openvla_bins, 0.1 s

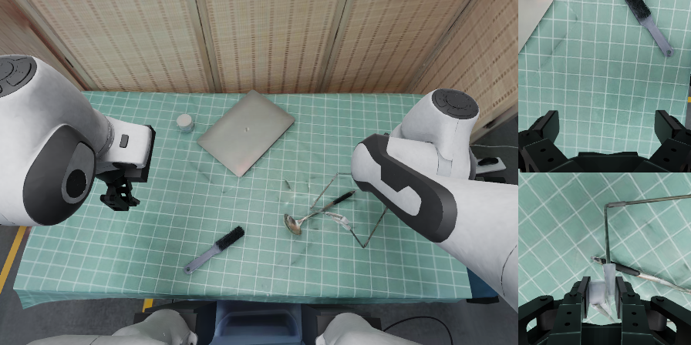R 309 14 732, 2 37 93, -68 68 -26, 22. L -253 17 581, 1 35 94, -3 94 -35, 85. Camera 874, -1 -37 -93

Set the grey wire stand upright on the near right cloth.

126 138 123 128 117 102 0 128 128 128 128 128 128 255
